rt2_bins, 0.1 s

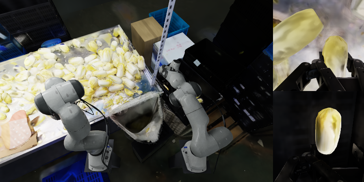R 692 -217 -147, -14 22 -97, -54 80 26, 72. L 307 666 16, -1 0 -100, -80 60 0, 41. Camera -174 44 1228, 50 3 -87, 1 -100 -3

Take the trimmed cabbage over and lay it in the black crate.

0 128 128 140 128 128 128 45 128 128 136 128 128 128 253
